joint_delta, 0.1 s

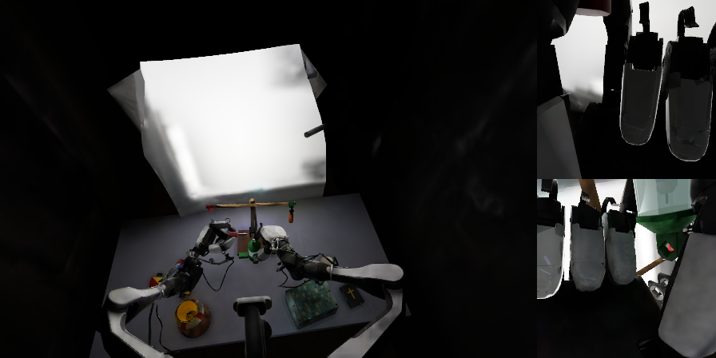R joints -22 -67 49 83 42 -109, 455 -3 153, 4 92 -39, -100 4 0, 45, tips 43 102 67, 45 31 75, 27 72 3, 40 72 -13, 54 69 -27. L joints 49 -71 76 -10 -68 -18, 468 74 252, -7 -86 51, 100 -8 0, 19, tips 30 -85 66, 28 -39 68, 28 -67 7, 43 -64 -4, 59 -60 -15. Camera -71 -33 1175, 65 -4 -76, -9 -100 -3

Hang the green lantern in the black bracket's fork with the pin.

R517502499522499476482t500500500i500500500 L500499498496500501481t500500500i500500500
